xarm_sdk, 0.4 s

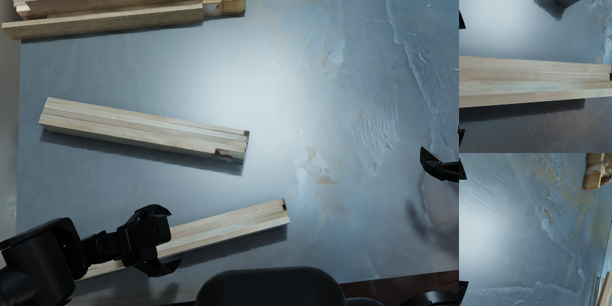R 365 -448 146, 75 29 -59, 37 -93 1, 94. L 225 136 72, 9 -57 -82, -99 -14 0, 94. Camera 145 28 1012, 26 -3 -96, -12 -99 0
right.set_servo_cartesian([365.5, -448.2, 146.2, 179.1, -54.0, 22.5])
right.set_gripper_position(850)
left.set_servo_cartesian([225.4, 136.3, 71.8, -179.7, -35.1, -82.0])
left.set_gripper_position(850)

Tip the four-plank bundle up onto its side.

left.set_servo_cartesian([225.1, 120.6, 49.5, -180.3, -35.0, -81.7])
